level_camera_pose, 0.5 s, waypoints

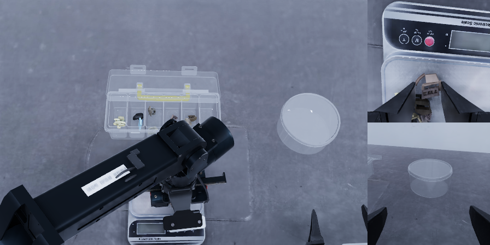R 308 781 225, -7 22 97, 100 -4 8, 88. L 20 835 271, -1 100 0, -99 -1 -12, 25. Camera 892, 4 89 46, 100 -4 0
R577695306493522597600496508088 L505709318499600500401499488025

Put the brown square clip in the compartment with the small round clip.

L505698318499600499401499488021
